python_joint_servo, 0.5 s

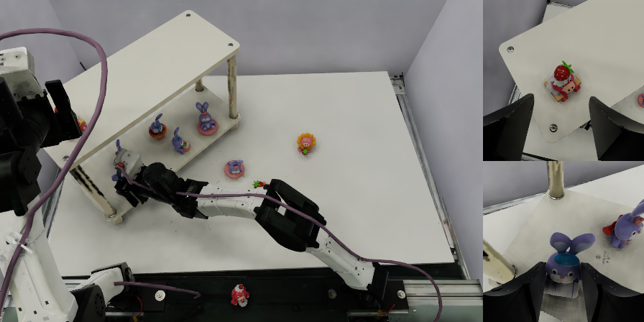R joints 67 140 106 19 0 0, 270 326 102, 38 89 -24, 92 -39 1, 38. L joints 14 66 112 -71 1 0, 239 358 434, 88 20 -43, 22 -97 0, 64. Camera -165 9 952, 51 0 -86, -1 -100 0
right.servo_j([1.176, 2.444, 1.856, 0.338, -0.004, -0.003])
right.gripper.move(0.038)
left.servo_j([0.243, 1.151, 1.956, -1.246, 0.024, -0.001])
left.gripper.move(0.064)

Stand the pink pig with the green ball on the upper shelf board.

right.servo_j([1.177, 2.397, 1.799, 0.350, -0.005, -0.003])
right.gripper.move(0.071)
left.servo_j([0.243, 1.163, 1.964, -1.253, 0.023, -0.001])
